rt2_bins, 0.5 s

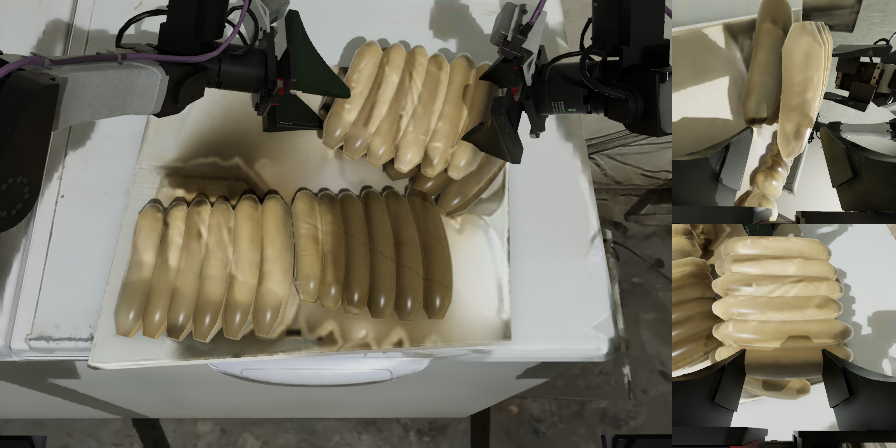R 426 -187 107, 27 84 -47, 95 -31 0, 87. L 447 0 86, 11 -93 -36, -7 -36 93, 86. Camera -3 1 773, 38 -2 -93, 0 -100 2

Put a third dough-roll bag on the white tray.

0 136 163 129 128 126 134 0 128 128 128 128 128 128 0
